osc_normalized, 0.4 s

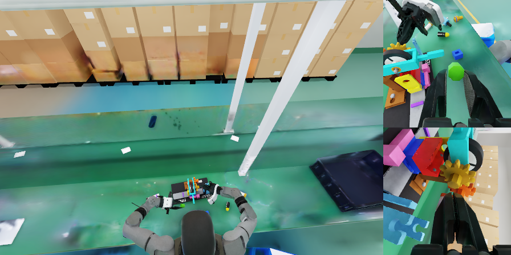R 334 -59 114, 41 85 -34, 14 31 94, 0. L 222 79 140, -8 -92 -37, -98 15 -16, 18. Camera -47 25 1129, 66 -4 -75, -7 -100 -1

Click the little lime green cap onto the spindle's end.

[0.002, -0.002, -0.001, 0.000, 0.000, 0.000, 1.00, 0.171, 0.029, 0.044, -0.254, 0.222, 0.310, 1.00]
